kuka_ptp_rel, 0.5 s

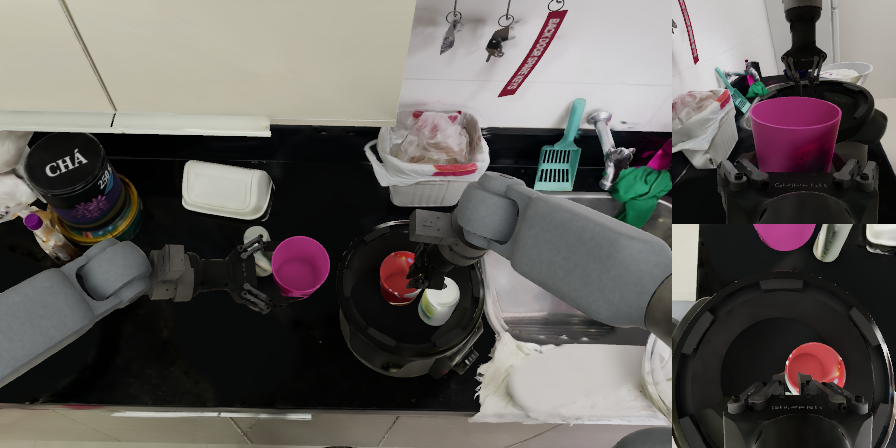R joints -98 -66 56 107 82 -18 -45, 429 -114 399, 6 26 -96, 100 0 7, 15. L joints 104 18 -50 -116 -73 -9 35, 417 82 438, 24 -90 -38, -97 -19 -16, 85. Camera 29 10 1308, 49 1 -87, 5 -100 2

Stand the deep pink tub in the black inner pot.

R: PTP_REL {A1 6.28, A2 -3.68, A3 4.45, A4 -2.62, A5 0.30, A6 -1.65, A7 -7.44}
R: GRIP(30.1)
L: PTP_REL {A1 -9.93, A2 -2.52, A3 0.50, A4 -12.17, A5 1.84, A6 15.45, A7 -16.94}
L: GRIP(64.8)
